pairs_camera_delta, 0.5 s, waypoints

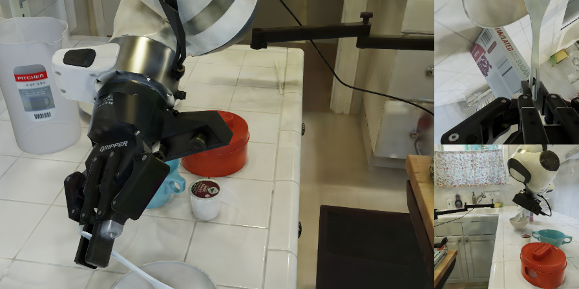R -111 97 436, -14 87 -48, 78 -20 -60, 12. Camera 477, 0 -84 -55

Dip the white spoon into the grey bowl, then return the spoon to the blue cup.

position x=-8 y=+19 z=+13 rotation rx=-0.9 ry=+0.2 rz=+1.7 grip=-12
